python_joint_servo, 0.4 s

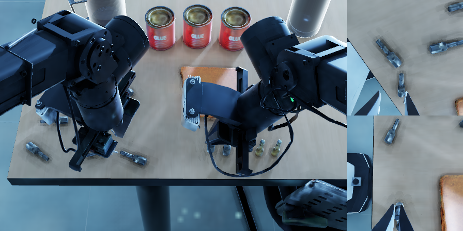R joints 24 110 77 -39 -27 -59, 343 -58 57, 2 52 -85, 100 -4 0, 5. L joints -32 115 91 -63 -1 -98, 330 97 60, 2 -3 -100, 92 -40 3, 28. Camera -6 -11 698, 52 2 -86, 3 -100 0
right.servo_j([0.425, 1.916, 1.352, -0.689, -0.474, -1.022])
right.gripper.move(0.005)
left.servo_j([-0.566, 2.012, 1.595, -1.106, -0.014, -1.702])
left.gripper.move(0.028)

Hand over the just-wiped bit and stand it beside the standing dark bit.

right.servo_j([0.425, 1.924, 1.356, -0.689, -0.465, -1.026])
right.gripper.move(0.000)
left.servo_j([-0.567, 2.022, 1.588, -1.122, -0.027, -1.719])
